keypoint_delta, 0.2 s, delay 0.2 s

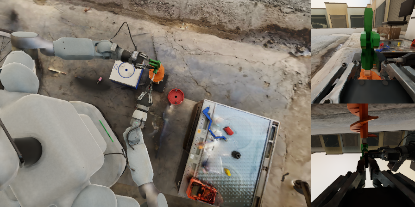R -29 922 207, 31 1 95, -95 1 31, 8. L 0 901 302, 95 0 -31, -31 0 -95, 26. Camera 1253, 0 99 11, 100 0 0

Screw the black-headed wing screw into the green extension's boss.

R505499512492500502507500497 L500500500508500525492500476
